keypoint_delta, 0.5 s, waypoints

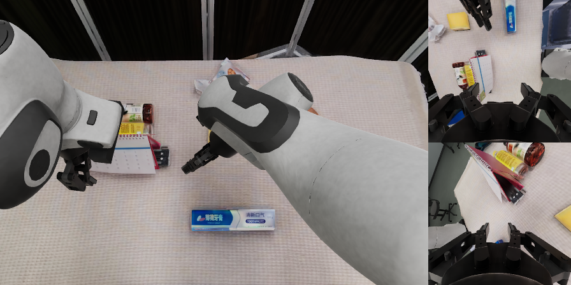R -47 706 220, -62 76 -20, 50 58 65, 40. L -222 544 181, -2 100 -1, -11 -1 -99, 85. Camera 853, 0 93 36, 100 -1 0

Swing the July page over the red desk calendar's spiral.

R438579509503488481456468502
